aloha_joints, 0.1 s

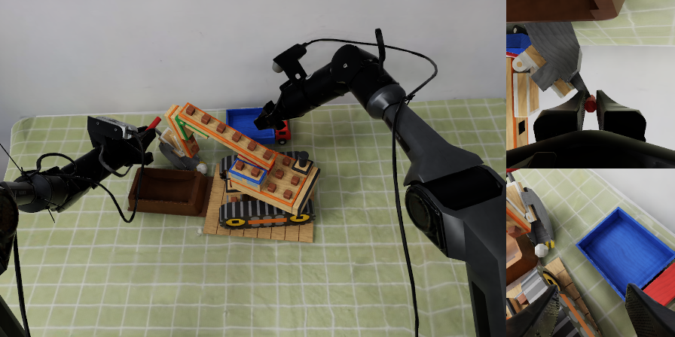R joints 19 137 -126 37 59 -37, 508 2 133, 20 63 -75, 78 -56 -26, 54. L joints 14 118 -57 58 -50 -40, 497 260 102, 81 -48 -34, 46 88 -15, 11. Camera 13 -3 711, 54 5 -84, 1 -100 -5
[0.245, 2.066, -0.989, 1.006, -0.877, -0.690, 0.11, 0.325, 2.394, -2.201, 0.639, 1.037, -0.653, 0.54]

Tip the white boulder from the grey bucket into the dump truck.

[0.246, 2.075, -1.004, 1.019, -0.878, -0.701, 0.07, 0.325, 2.394, -2.201, 0.639, 1.037, -0.653, 0.55]
